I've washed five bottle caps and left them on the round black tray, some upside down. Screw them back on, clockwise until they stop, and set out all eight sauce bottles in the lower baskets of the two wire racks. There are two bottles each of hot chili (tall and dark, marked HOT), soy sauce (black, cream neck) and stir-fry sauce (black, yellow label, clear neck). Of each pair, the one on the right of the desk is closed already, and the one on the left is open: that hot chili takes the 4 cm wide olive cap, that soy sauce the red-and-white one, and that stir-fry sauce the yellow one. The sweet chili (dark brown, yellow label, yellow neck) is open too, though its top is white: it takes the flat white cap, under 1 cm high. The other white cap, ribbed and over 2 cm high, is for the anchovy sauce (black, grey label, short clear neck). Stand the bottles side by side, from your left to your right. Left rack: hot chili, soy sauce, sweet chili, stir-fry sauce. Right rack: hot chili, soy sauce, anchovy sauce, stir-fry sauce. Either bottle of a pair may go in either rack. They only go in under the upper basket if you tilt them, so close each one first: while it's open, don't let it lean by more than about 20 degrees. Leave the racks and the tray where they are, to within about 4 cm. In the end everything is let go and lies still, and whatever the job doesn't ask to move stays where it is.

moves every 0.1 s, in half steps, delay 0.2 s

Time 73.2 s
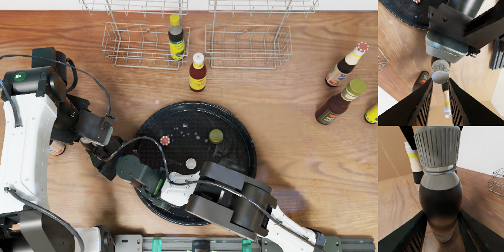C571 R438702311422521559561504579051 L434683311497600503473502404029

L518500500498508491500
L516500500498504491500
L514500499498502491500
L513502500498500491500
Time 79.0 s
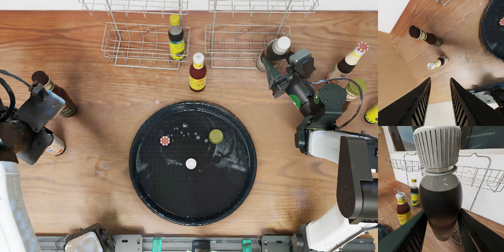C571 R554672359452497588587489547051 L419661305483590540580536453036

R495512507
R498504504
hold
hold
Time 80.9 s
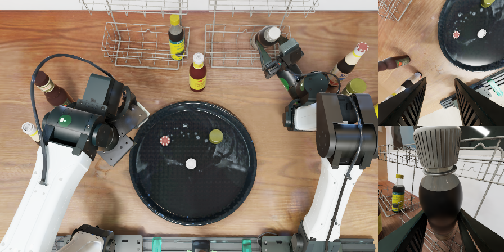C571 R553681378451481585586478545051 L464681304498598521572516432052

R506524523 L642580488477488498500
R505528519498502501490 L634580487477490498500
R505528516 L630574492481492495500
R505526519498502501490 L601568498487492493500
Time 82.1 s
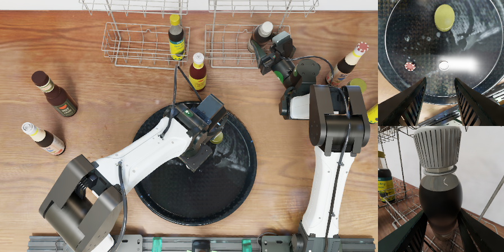C571 R554697389451499587587488549051 L500709302502600503573501431052

R503466503478502502490 L502514490495498504500
R503472500478502502490 L504510492
R503476500478502502490 L503506495
R503488500484502503490 L502502496
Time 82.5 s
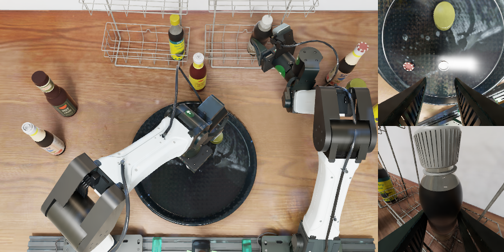C571 R554697390451513586587497550051 L501711302501600502573501432052

R503502500487502503490
R502500499491500502490
R502498496494500502490
R502498493
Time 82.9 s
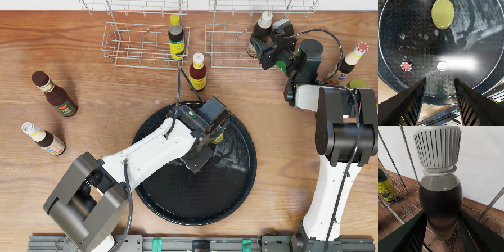C571 R554697392451520585587501549051 L501711301500600502574501432052

R502498493
R502498493
R502498493
R502498493
R502498493
R502498493
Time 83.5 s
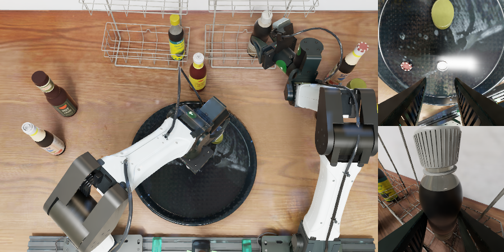C571 R554697392451520585587501549051 L501711301500600502574501432052

R502498493
R503498495
R502500496
hold
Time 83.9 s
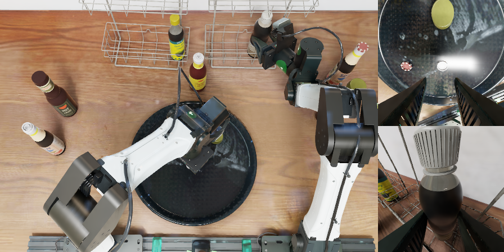C571 R554697391452521585587502549051 L501711301500600502574501432052

hold
hold
hold
hold
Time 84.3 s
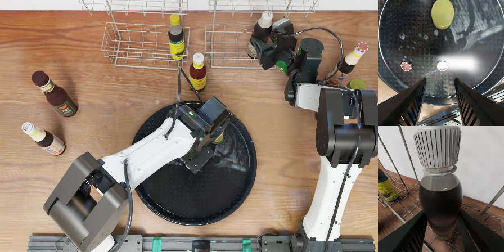C571 R554697391452521585587502549051 L501711301500600502574501432052

R502500499500500500514 L503518500
R502502499500500500509 L504534499
R500502500500500500508 L503556495498502501500
R499516498 L494572487497502505500
R511526476494500499500 L490566485497502505500
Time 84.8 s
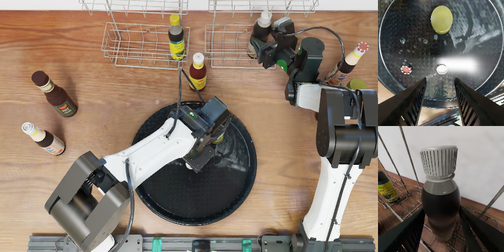C571 R554694391452519585587501549060 L503714302503600504573501432052

R525524454494500499500 L489554486497502505500
R536520430494500499500 L490542490
R551502420 L489538493
R547496431 L488528492
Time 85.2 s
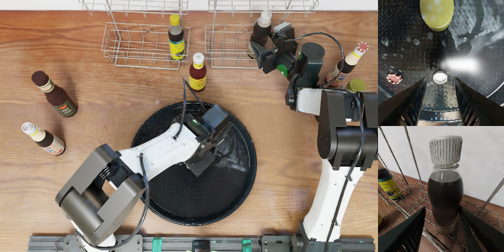C571 R555698385452521585587503549060 L503722302502600503572501431052

R536500445 L488520492
R515506467499494498500 L488514492
R506510482499494498500 L489514493
R501506492 L489514493
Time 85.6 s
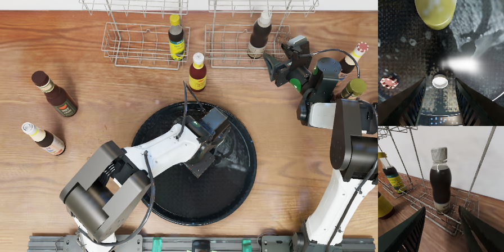C571 R562696375453521586588503547060 L503724301502600503572501431052

R502508493 L489512493
R505508493 L491510495
R505508493 L493506498
R505506496 L497504500
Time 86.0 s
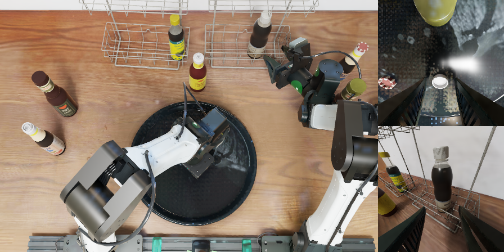C571 R562696375452521585587504549060 L502726300501600502572501431052

R502504499
hold
hold
hold
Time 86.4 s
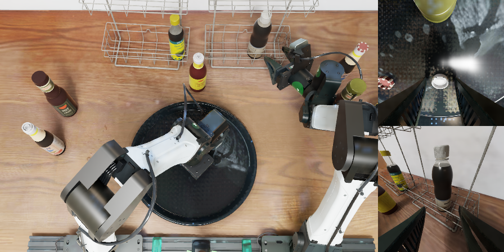C571 R562696374451521585587502549060 L502726300501600502572501431053

hold
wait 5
R490498488506496495493 L500500500500500500474
R480492472514490489493 L500500500500500500474
R455484441528478477500 L500500500500500500487
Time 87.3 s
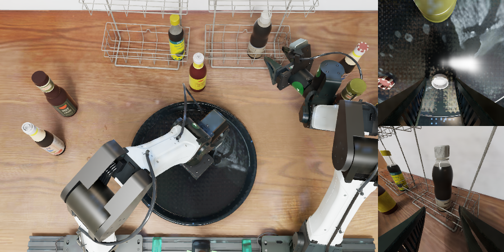C571 R562696374451520585587501550056 L502726300501600502572501431040

R433468418540466467500
R415452392556452457500
R404446375566442451500
R395450361571434448500 L500476500
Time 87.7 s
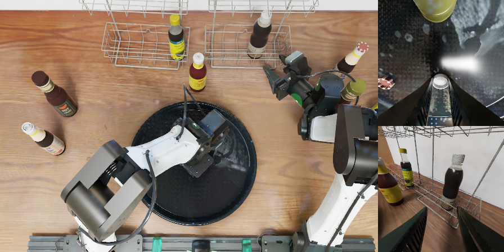C571 R557693363444511582580480557053 L502726300501600502572501431029

R391456354575430447500 L500450500
R393456350581428447500 L504422505506502488500
R396460347586428451500 L519396520516504469500
R399462347590428455500 L525386531529512438500
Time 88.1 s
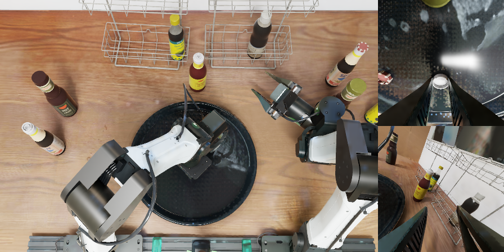C571 R543684341422501563549439562053 L499724298497600498572501431029

R403466349589426461500 L517396525534520418500
R410472364589430467500 L504408512534528408500
R419476378589434474500 L506412501534536405500
R424488407573446482500 L510410497536542401500
